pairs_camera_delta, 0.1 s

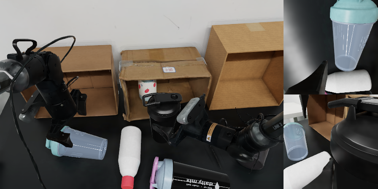R 69 66 640, -77 -23 59, 59 -60 54, 83. L -186 91 602, 11 68 72, 18 -73 66, 98. Camera 635, -3 -68 -73

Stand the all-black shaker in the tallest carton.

R: position x=+31 y=-20 z=-13 rotation rx=+0.2 ry=+2.4 rz=+2.5 grip=-18 | L: position x=+0 y=+0 z=+0 rotation rx=+0.0 ry=-0.1 rz=-0.1 grip=+1
